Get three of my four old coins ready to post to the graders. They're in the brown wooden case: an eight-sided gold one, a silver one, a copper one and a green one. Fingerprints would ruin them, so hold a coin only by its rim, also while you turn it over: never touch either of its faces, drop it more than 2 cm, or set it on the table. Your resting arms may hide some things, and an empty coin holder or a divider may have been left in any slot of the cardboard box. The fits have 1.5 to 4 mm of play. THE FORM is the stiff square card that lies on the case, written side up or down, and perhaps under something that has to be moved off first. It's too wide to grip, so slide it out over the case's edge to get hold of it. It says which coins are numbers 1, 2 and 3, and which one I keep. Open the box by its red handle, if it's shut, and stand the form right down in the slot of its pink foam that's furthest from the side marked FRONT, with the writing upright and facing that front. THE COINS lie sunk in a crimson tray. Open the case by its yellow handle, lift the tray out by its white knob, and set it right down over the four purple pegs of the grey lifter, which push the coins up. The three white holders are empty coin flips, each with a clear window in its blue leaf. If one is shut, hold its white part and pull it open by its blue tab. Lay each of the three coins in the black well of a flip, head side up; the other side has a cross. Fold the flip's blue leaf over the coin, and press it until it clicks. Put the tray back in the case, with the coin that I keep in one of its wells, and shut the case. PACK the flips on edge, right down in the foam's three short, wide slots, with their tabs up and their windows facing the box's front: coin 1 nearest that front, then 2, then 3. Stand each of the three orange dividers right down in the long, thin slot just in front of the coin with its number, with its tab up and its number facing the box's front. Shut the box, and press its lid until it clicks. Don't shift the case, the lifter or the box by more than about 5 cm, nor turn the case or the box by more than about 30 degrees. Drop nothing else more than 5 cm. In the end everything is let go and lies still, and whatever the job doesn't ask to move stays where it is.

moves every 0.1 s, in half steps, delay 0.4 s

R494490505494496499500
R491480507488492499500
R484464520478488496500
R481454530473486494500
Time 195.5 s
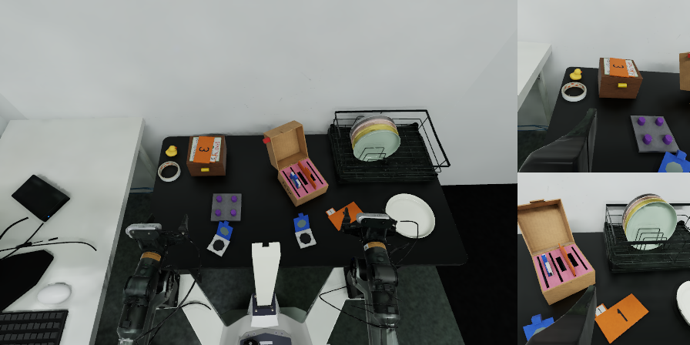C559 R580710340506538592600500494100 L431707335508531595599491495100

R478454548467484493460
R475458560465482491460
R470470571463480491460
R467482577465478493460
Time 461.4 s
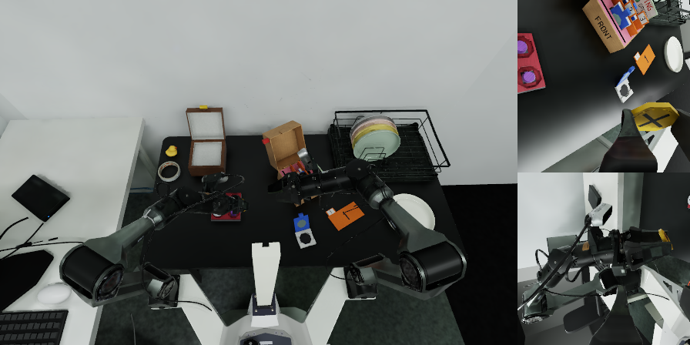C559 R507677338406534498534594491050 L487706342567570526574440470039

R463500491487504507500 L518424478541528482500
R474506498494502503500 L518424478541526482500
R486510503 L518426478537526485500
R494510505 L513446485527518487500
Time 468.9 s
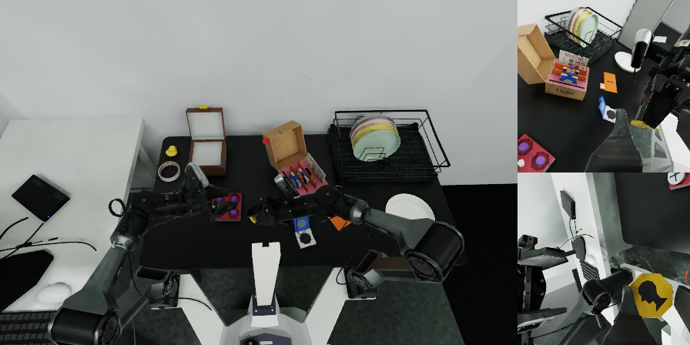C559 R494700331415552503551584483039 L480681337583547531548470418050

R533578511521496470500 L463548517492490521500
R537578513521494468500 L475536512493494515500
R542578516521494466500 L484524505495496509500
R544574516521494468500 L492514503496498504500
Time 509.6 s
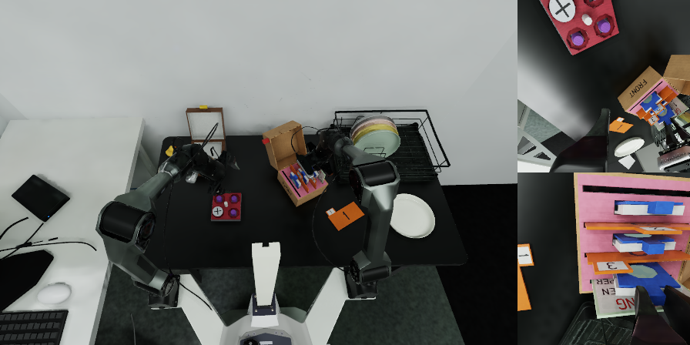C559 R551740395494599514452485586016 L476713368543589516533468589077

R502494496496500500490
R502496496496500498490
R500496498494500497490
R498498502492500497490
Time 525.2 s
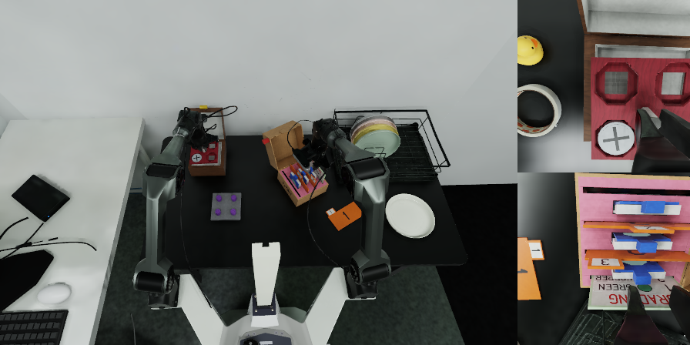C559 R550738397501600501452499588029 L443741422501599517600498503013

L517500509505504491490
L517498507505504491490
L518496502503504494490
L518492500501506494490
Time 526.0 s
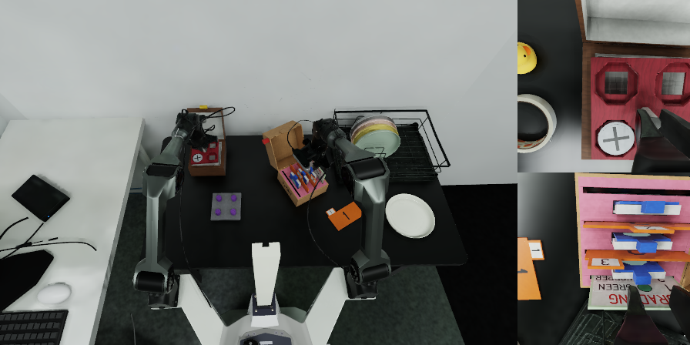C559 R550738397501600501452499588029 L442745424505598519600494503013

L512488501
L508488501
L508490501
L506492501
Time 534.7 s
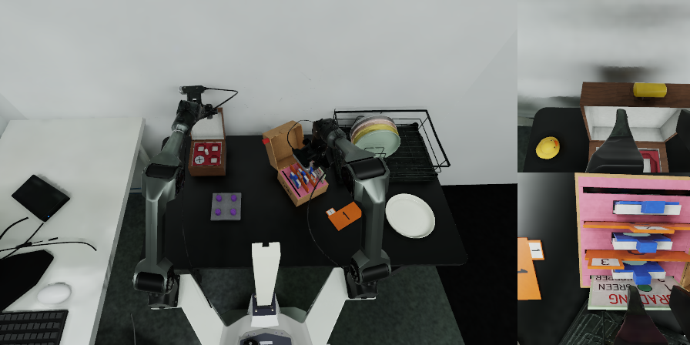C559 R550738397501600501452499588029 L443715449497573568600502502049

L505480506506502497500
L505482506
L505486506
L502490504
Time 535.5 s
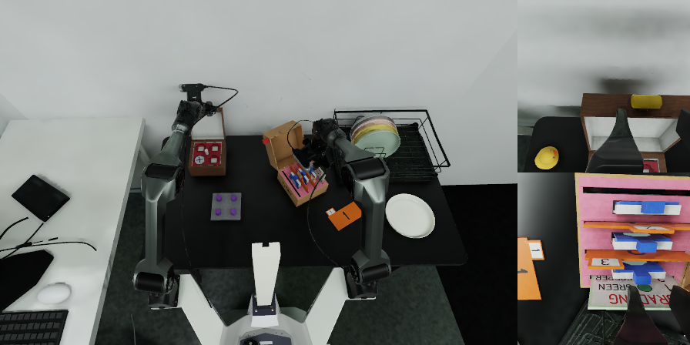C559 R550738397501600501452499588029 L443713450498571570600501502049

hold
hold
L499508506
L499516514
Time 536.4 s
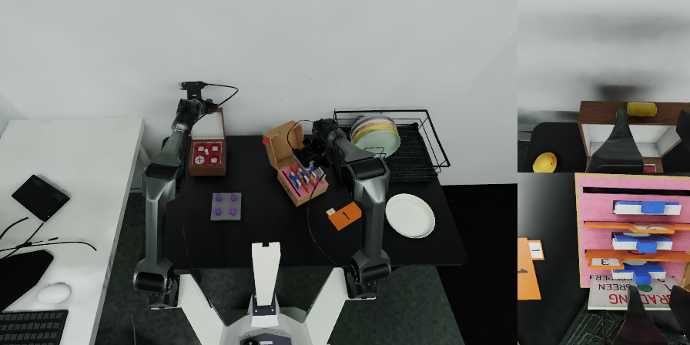C559 R550738397501600501452499588030 L444711453499569572600500501049

L493532507494498503500
L491532509494498503500
L490530505494498503500
L492530503492498501500
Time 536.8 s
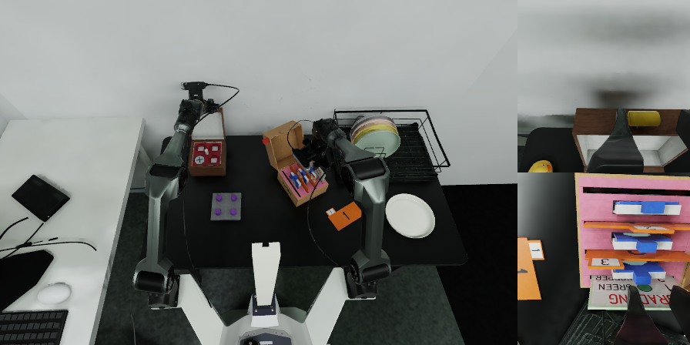C559 R550738397501600501452499588030 L444714455499569573600500501049

L492526499492498501500
L492522497494498501500
L491522495494498501495
L492522497494498501495
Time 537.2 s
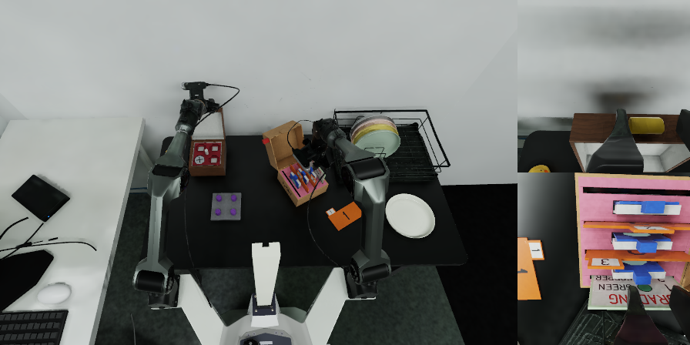C559 R550738397501600501452499588030 L444716457499569573600500501049

L492520497494498501490
L492520497494498501490
L491518495494498501490
L496512496496500500490
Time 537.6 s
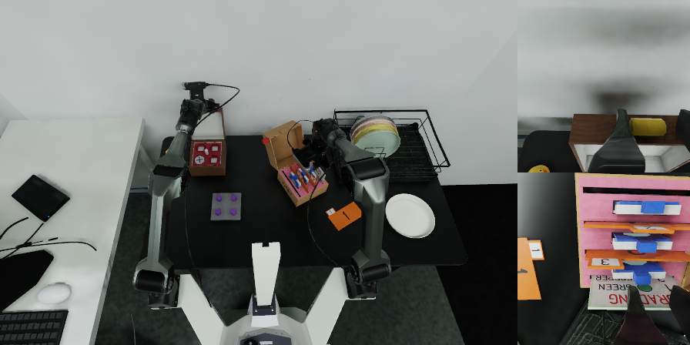C559 R550738397501600501452499588030 L444716457499569572600500502045

L498506498498500500490
L498504498500500502490
L498504498500500502490
L498504498500500502495
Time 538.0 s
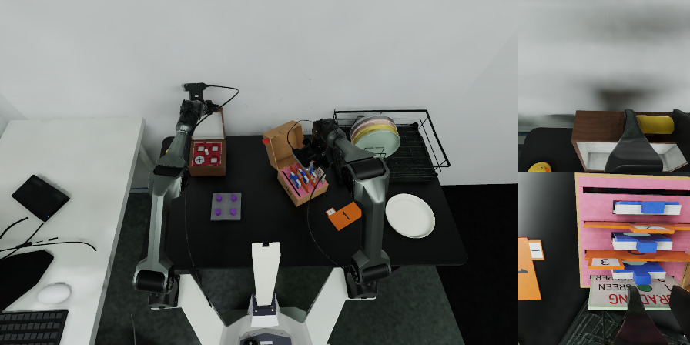C559 R550738397501600501452499588030 L443718457498571571600500502031

L500504498498500500495
L500504500498500500495
L500504498498500500505
hold
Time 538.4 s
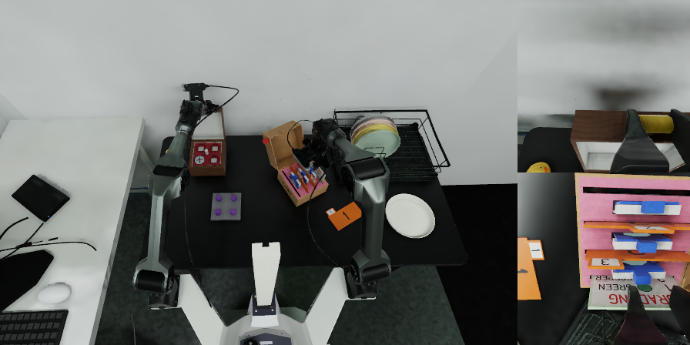C559 R550738397501600501452499588030 L443718457498570571600500502030

hold
hold
L499500492
L501496486
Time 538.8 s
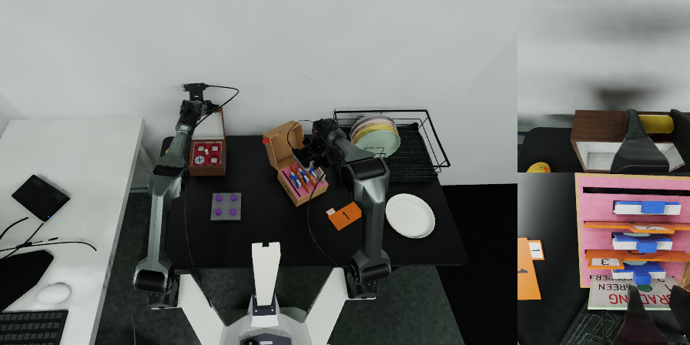C559 R550738397501600501452499588030 L443718457498570571600500502030

L503494472494500501500
L505492461492500501500
L505494441486500501500
L505496423484500499500
L504498439488500501500
L504506435486500499500
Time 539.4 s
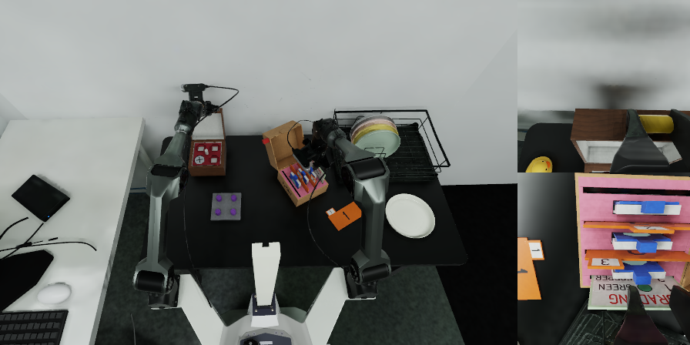C559 R550738397501600501452499588030 L444717453498572569600500502030

L506512429484500499500
L504514429484500499500
L503522425484500499500
L505530421484500499500
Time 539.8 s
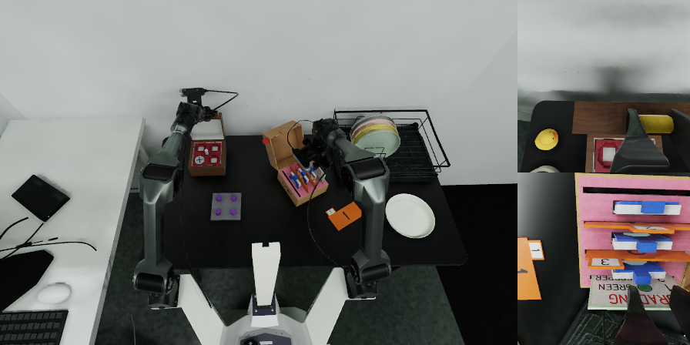C559 R550738397501600501452499588030 L444715442498577563600501502030

L503530427484500499500
L504540431484500499500
L504546433484500499500
L505544441486500499500
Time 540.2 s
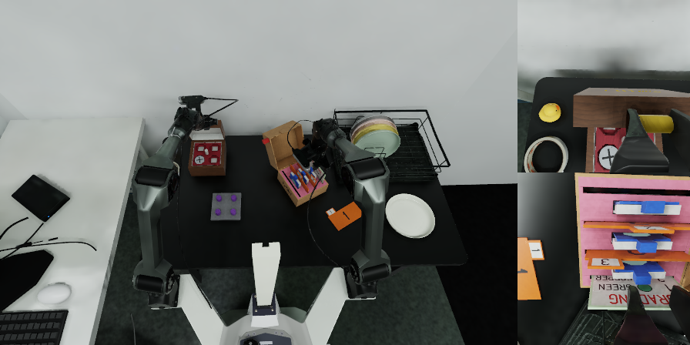C559 R550738397501600501452499588030 L444718430498583556600501502030

L503550445486500499500
L503556449488500499500
L504552459490500499500
L503554468492500499500
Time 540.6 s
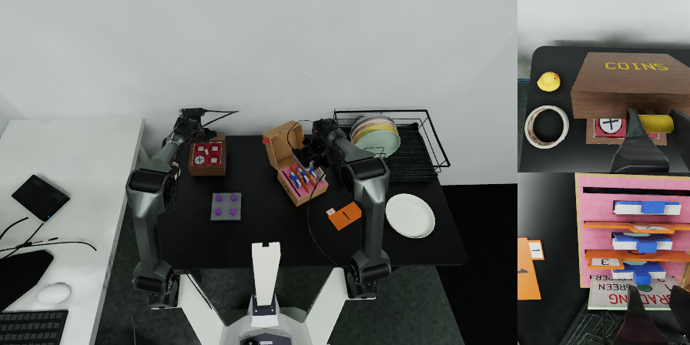C559 R550738397501600501452499588030 L444724417498589546600501502030

L503556472490500499500
L503558472490500499500
L502556478490500499500
L503548484492500499500
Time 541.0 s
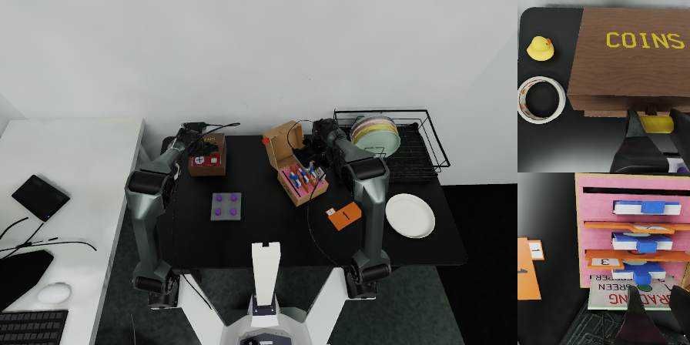C559 R550738397501600501452499588030 L444734409498593538600501502030

L503540488492500499500
L501530490
L501524494496500500500
L501522494
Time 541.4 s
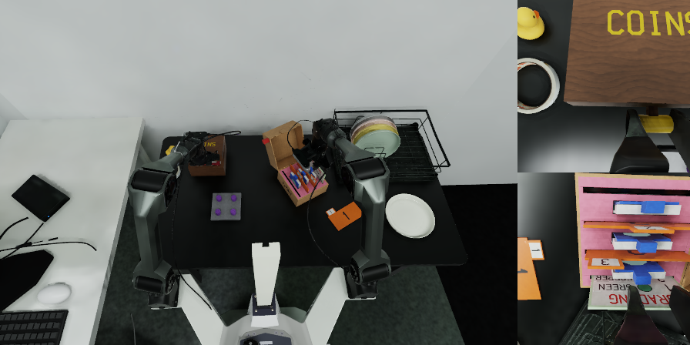C559 R550738397501600501452499588030 L444744404498595531600501502030

L499522494496500500500
L502518496
L502518496496500498500
L500518496
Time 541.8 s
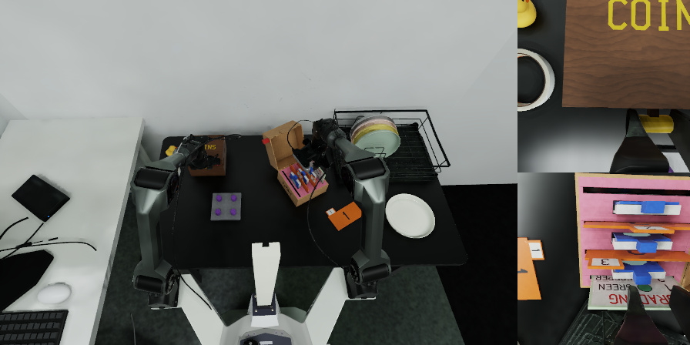C559 R550738397501600501452499588030 L444748403498596529600501502030

L500514496496500500500
L500508498
L500504498
L500502500500500500520
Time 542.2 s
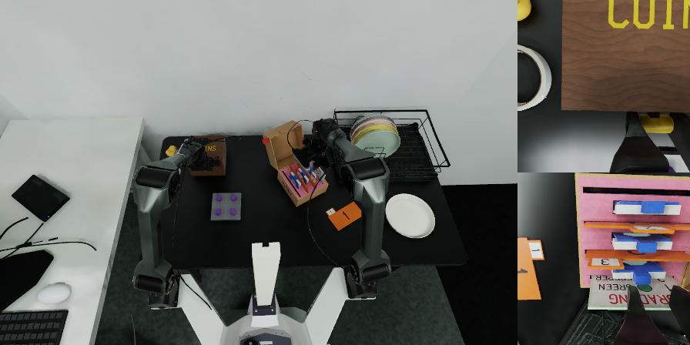C559 R550738397501600501452499588030 L444751403498596527600501501030

L500500500500500500520
L500500502500500500513
L502498504
L502498504
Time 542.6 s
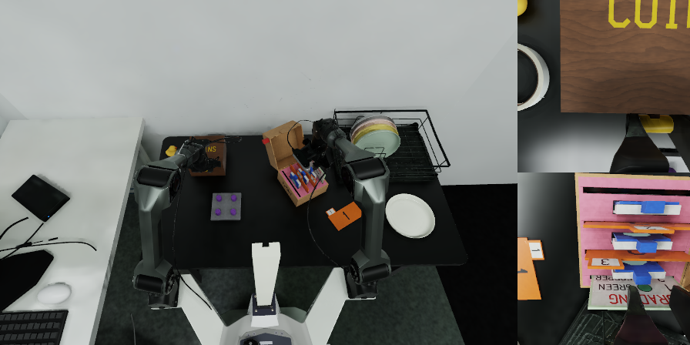C559 R550738397501600501452499588030 L444752403498596526600501501037

L502498504
L502498504
L502498504
L502498504
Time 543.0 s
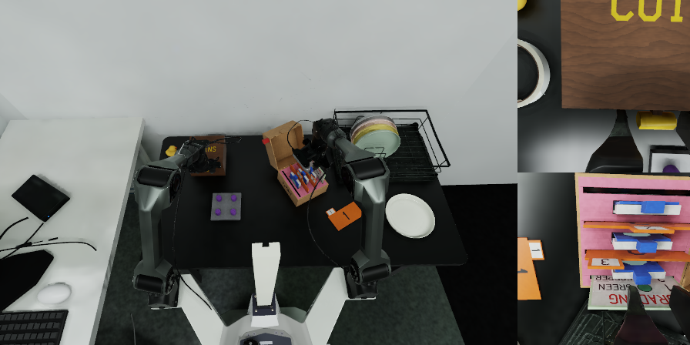C559 R550738397501600501452499588030 L444752402498597525600502502049

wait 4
R508490479 L502482496
R518480458500500498500 L501466492
R529474439502500496540 L501458488
R534474433504500496540 L501456486
R538474432505500493536 L500460482
R528484455506500495516 L500474482
R534494457506500495506 L503486484
R541504448505502493500 L503496488
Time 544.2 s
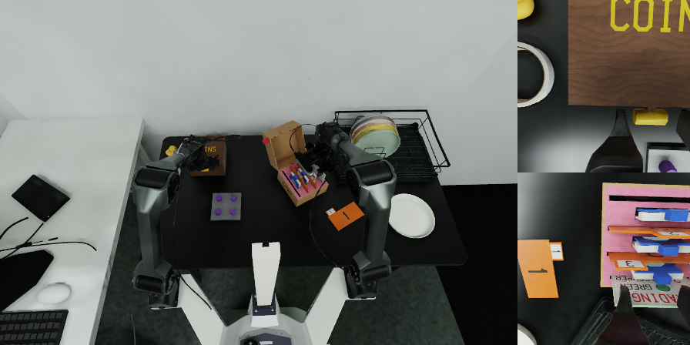C559 R553735387503600500451502587064 L444747402498596527600502502049

R550508437505502491500 L503498488
R540506456505502493500 L503498490
R541524466505500493500 L503498490
R546540472507500491500 L503498492
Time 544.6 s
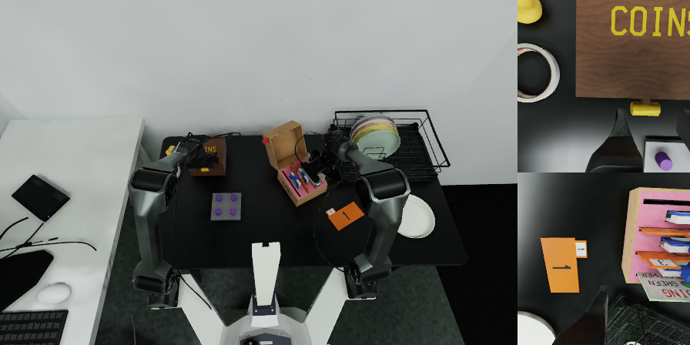C559 R558732377506600502450501587079 L444744402498596527600502502049

R553554467507500489500 L504498496
R542540478505500491500
R541546486507500491500
R543556492507500491500
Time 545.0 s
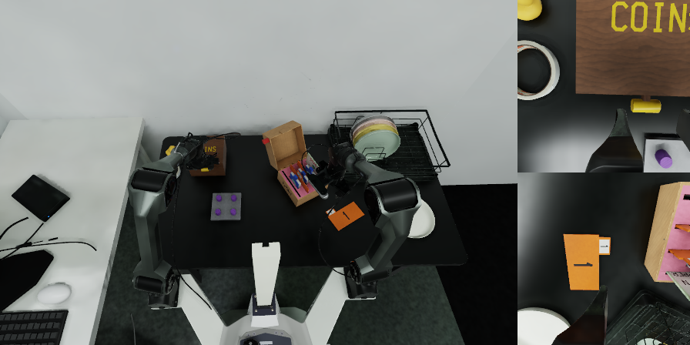C559 R564736368510599503450502587079 L444744401498597526600502502049

R549568487507502489500
R539560492505500491500
R535554489503500494500
R531548487
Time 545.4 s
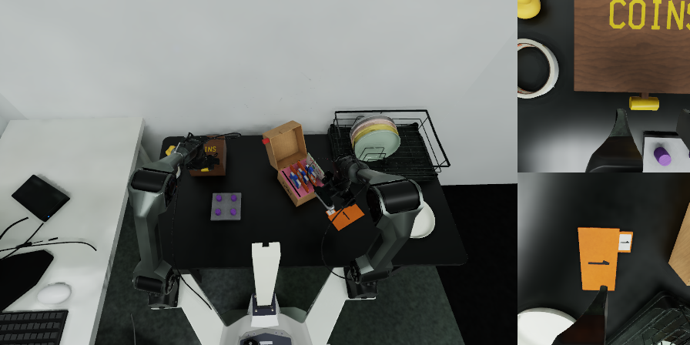C559 R571743364515599506449502586079 L444744400498597526600502502049

R529546485502500496500
R525540486
R521534488502500496500
R517524490
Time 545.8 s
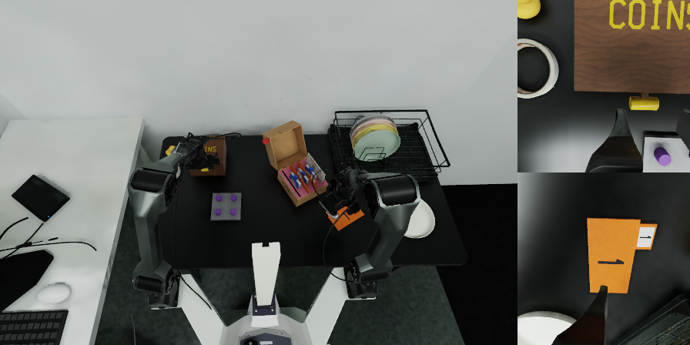C559 R577752362519598509449502586079 L444744400498597526600502502049

R513520491
R511518489
R511520487
R513520485
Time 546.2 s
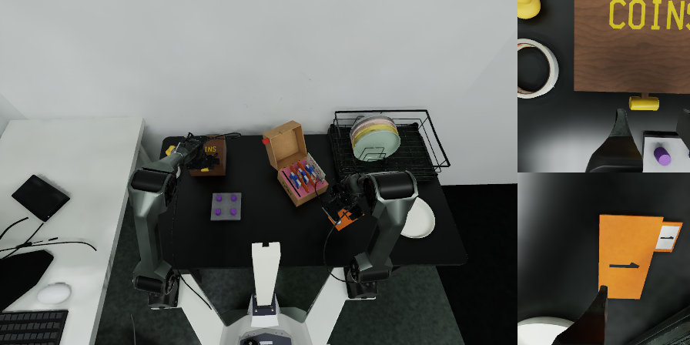C559 R580757360522597511449502586079 L444744400498597526600502502049

R513520485
R509516487500500500500
R505514489
R503510494
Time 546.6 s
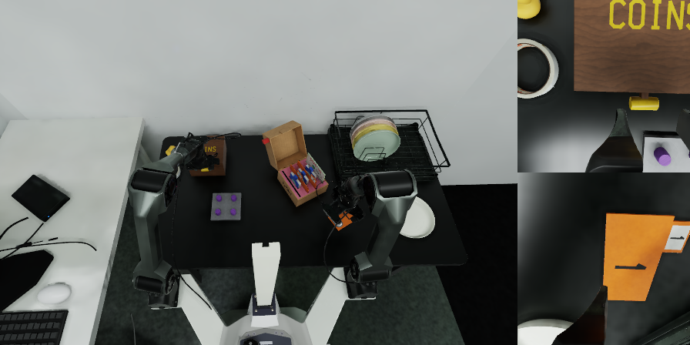C559 R581758359522597511449502586079 L444744400498597526600502502049

R503510494
R501508494
R501508494
R502506496
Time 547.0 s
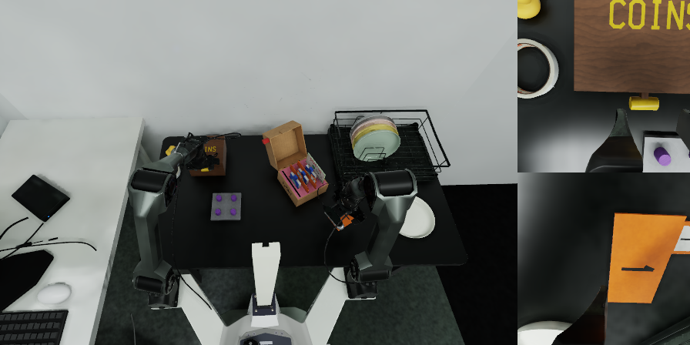C559 R582759358523597512448501586079 L444744400498597526600502502049

R502504498
hold
hold
hold
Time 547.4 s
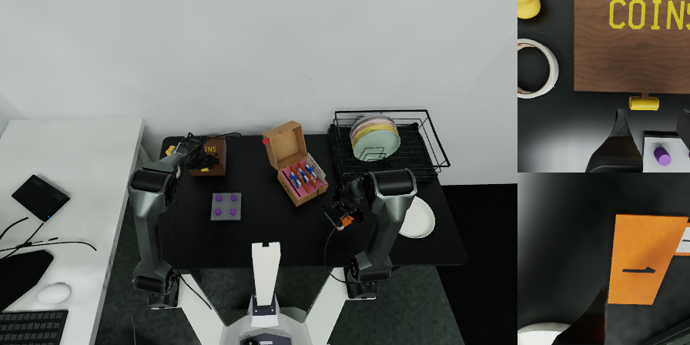C559 R582760357522597511448502586080 L444744400498597526600502502049

hold
R502510502
R503520506
R505528508
R505528510
R505522512504500500500
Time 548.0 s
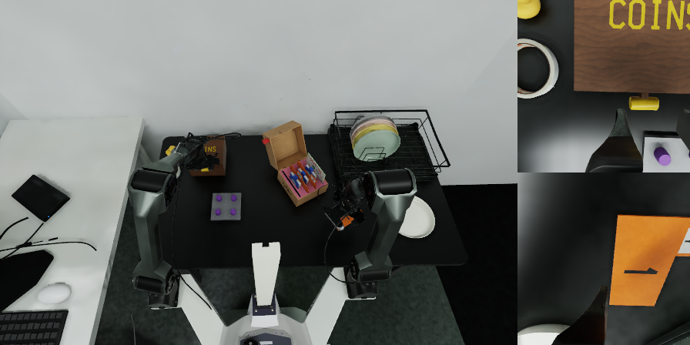C559 R583761357522597511448502586080 L444744400498597526600502502049

R503516512
R501514512
R503514510
R503514508
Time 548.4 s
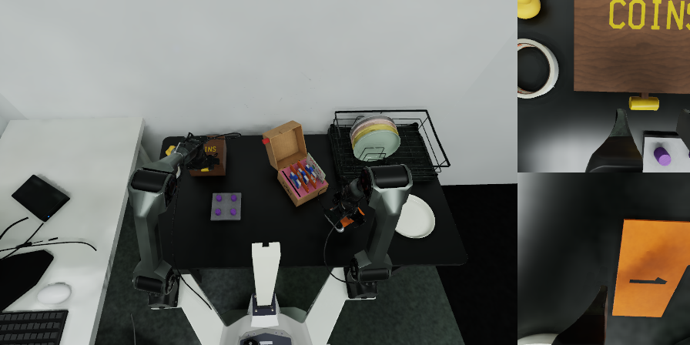C559 R584766357522597510449503586080 L444744400498597526600502502049

R503512510
R501508510
R501504510
R501502508
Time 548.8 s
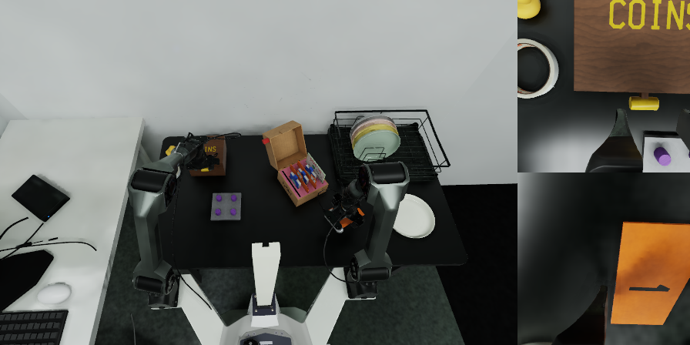C559 R584768358522597511449502586080 L444744400498597526600502502049

R499502506502498500494
R499502506500498500494
R500502504500500500488
R500502504500498500488
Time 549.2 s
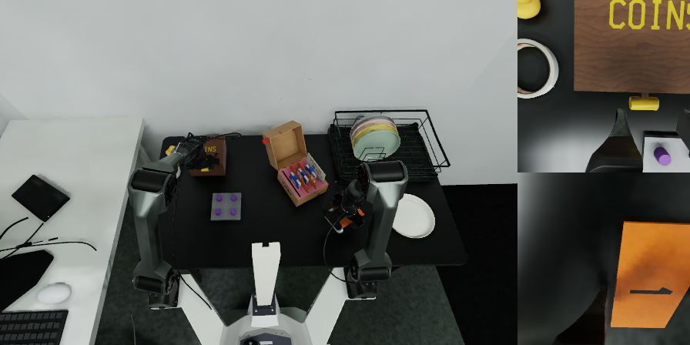C559 R584769358522597512448501586080 L444744400498597526600502502049

R500502502500500500488
R500502502500500500488
R500502502500500500494
R500502500500500500494
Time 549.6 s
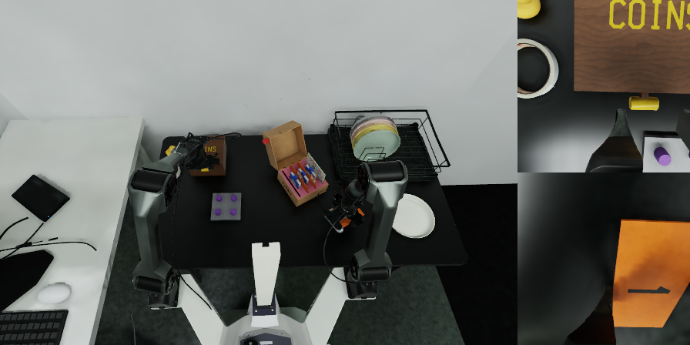C559 R584769359522597512448501585066 L444744400498597526600502502049

R500502500500500500494
R500502500500500500504
hold
hold
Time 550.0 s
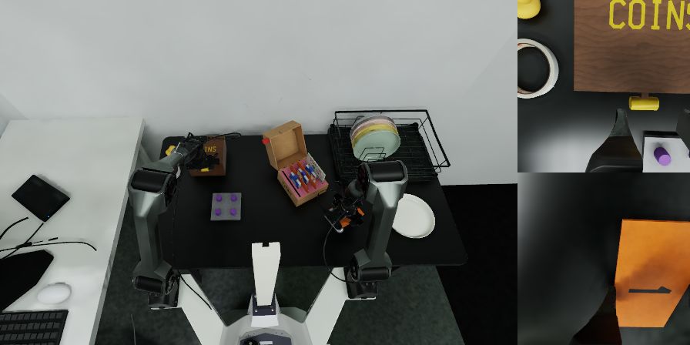C559 R584769359522597512448501585066 L444744400498597526600502502049

R498486502504500500500 L483478493502500496500
R498470502506498499500 L469454487505500493500
R498462502508498499500 L458436478507500491495
R498458502510496499500 L449430474507500491495
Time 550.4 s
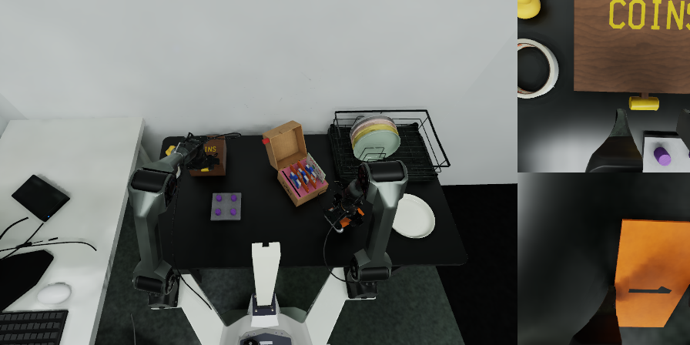C559 R584769359522597512448501585066 L444744400498597526600502502049

R498460502510496499500 L451430472507500491490
R498470502508496497500 L466456479503500494490
R494476501504500500500 L470456477505500493490
R492480497500504500500 L467450471505500491490
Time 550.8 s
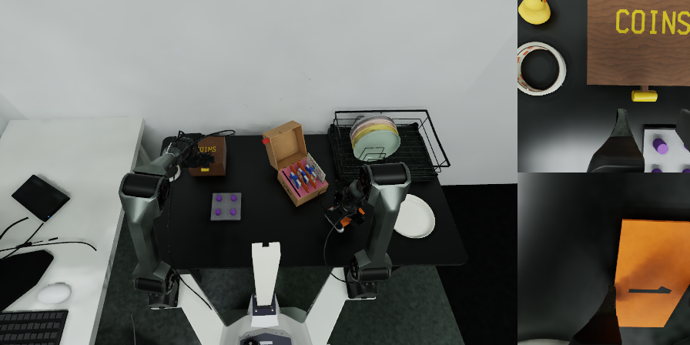C559 R584765359522596515448498585066 L440734398502595530600497501046

R489480495498504502500 L461436465507502491490
R494484497 L468452477505502493493
R488480499500504502500 L474452474507502491500
R484476497498506502500 L473448466507500489500
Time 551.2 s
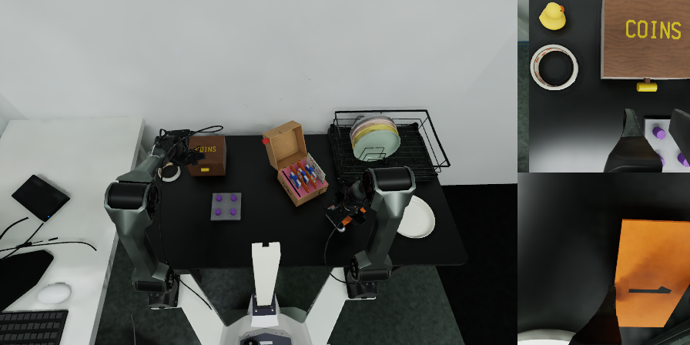C559 R583762358521596517448497585066 L435725394507594533600493500031

R479474494496508504500 L470436461509500487500
R484478497498506504500 L477454472507500489500
R478476496499508506500 L483454467509502489500
R471472495497512506500 L488450457511502485500
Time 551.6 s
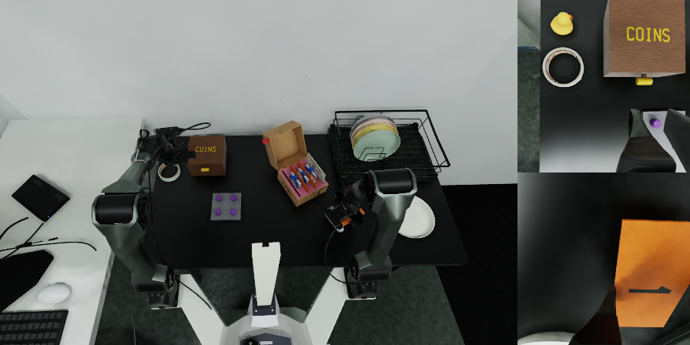C559 R582761357520597514451498587066 L430715390512592538599488499025

R465468491495514509500 L487438449512502483500
R473476492497510506500 L491456465509502487500
R463472491495512509500 L504462459511502487500
R451466490493516511500 L515464448514502483500
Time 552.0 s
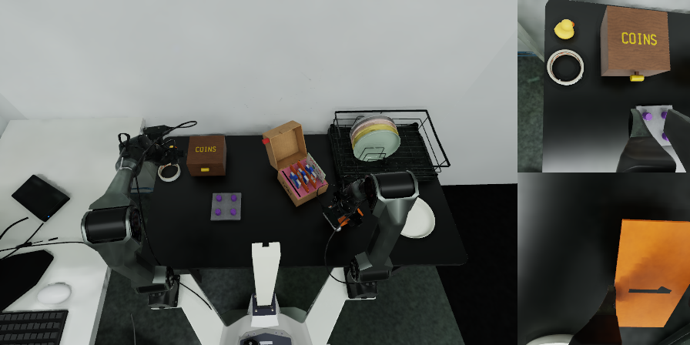C559 R578759355517598510456499590066 L427705385518588543598481497025

R441460487491520515500 L522458438518502478500
R433458488490524517500 L539464438520504478500
R431456488488524519500 L551476439520504478500
R427456489488524519500 L559486440518504478500
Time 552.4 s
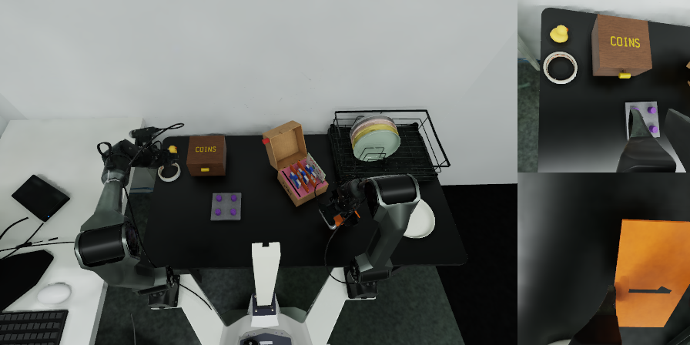C559 R573755353514599505463500593066 L427697377526583549596474494025

R425454493488524519500 L563500446516502480500
R423454495488524519500 L566508454516500482500
R423454497488524521500 L568514458516500482500
R444464497491518515500 L546510474513498487500
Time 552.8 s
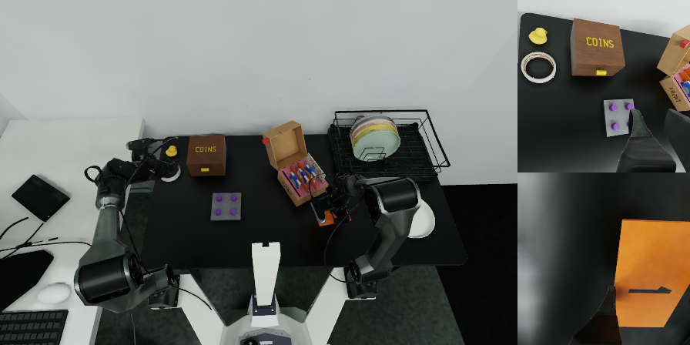C559 R563750352505600497477504597066 L435692366537573557592463488025

R438462502491518517500 L539514486509498491500
R428458505490522517500 L540520494509498491500
R422456505488524519500 L540524494507498491500
R418456503486526519500 L530524503505496493500
